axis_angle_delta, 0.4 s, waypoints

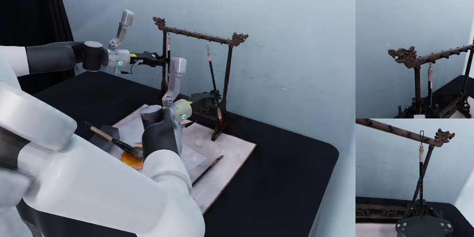R 657 -110 195, 99 -12 -2, -11 -96 26, 6. L 711 141 229, 88 -43 -20, -45 -89 -4, 14. Camera -110 -555 657, 67 52 -53, 61 -79 0

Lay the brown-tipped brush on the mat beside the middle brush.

right position: -5.6 -3.0 -2.2; rotation: -0.71 0.08 0.70 35.6; gripper: 0.0
left position: -0.1 0.0 0.0; rotation: 0.32 0.94 -0.08 0.5; gripper: 2.7
